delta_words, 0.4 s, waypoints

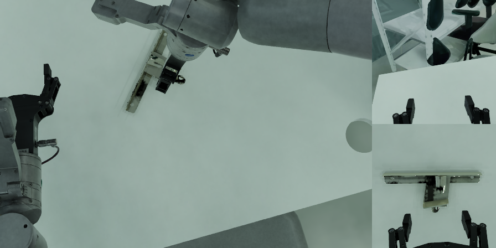R -25 939 292, -18 98 7, 36 0 93, 69. L -246 840 239, -12 27 96, 99 0 12, 71. Camera 1022, 0 98 20, 100 0 0

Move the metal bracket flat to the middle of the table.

R right 3 up 20 tipaway 0 open 1
